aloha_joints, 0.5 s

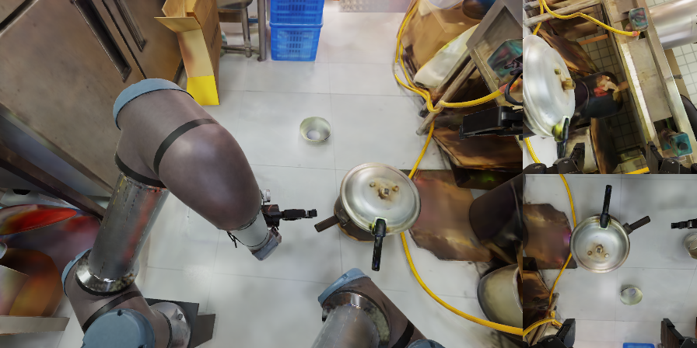R joints 44 -127 111 -95 -71 -42, 371 -349 874, 48 -2 -88, 1 100 -2, 87. L joints 47 -45 129 -83 -231 287, 372 -121 425, 12 -99 -2, -27 -5 96, 66. Camera 83 -3 1209, 48 7 -87, 8 -100 -4
[0.814, -0.777, 2.248, -1.456, -4.029, 5.014, 0.76, 0.763, -2.213, 1.933, -1.653, -1.237, -0.735, 0.99]

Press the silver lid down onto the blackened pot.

[0.831, -0.784, 2.258, -1.460, -4.023, 5.012, 0.75, 0.763, -2.213, 1.933, -1.653, -1.237, -0.735, 1.00]
